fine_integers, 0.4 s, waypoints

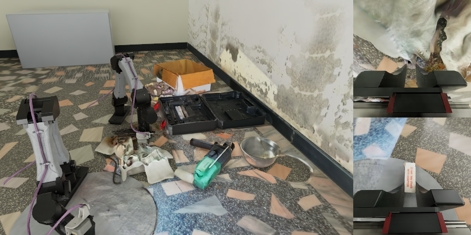R 231 -578 32, 83 -31 -46, -34 -94 2, 27. L 229 34 15, 6 -20 -98, -97 -26 0, 27. Camera 523 -958 729, -12 87 -48, 99 13 0
23091,-57752,3177,24877,-4161,15146,2708,22917,3403,1540,23823,-18326,2514,2654

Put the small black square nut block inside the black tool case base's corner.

22565,-56758,2217,25047,-4386,15011,0,23518,2846,1152,23815,-18325,2620,2620
